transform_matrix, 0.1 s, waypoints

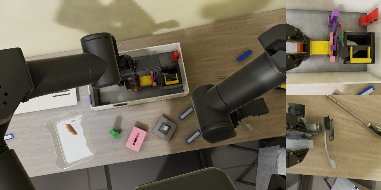R 220 -280 87, 7 -39 -92, -98 -17 0, 33. L 412 32 85, 0 -21 -98, -100 0 0, 22. Camera 202 34 990, 16 -3 -99, -16 -99 0
right matrix: 0.159 -0.985 0.070 0.220 -0.906 -0.173 -0.387 -0.280 0.393 -0.002 -0.919 0.087; gripper: 0.033
left matrix: 0.004 -1.000 0.002 0.412 -0.977 -0.005 -0.212 0.032 0.212 -0.001 -0.977 0.085; gripper: 0.022

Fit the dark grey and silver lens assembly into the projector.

right matrix: 0.155 -0.986 0.067 0.219 -0.907 -0.169 -0.385 -0.282 0.391 -0.001 -0.921 0.081
left matrix: 0.004 -1.000 0.004 0.412 -0.975 -0.005 -0.220 0.032 0.220 -0.003 -0.975 0.086; gripper: 0.000
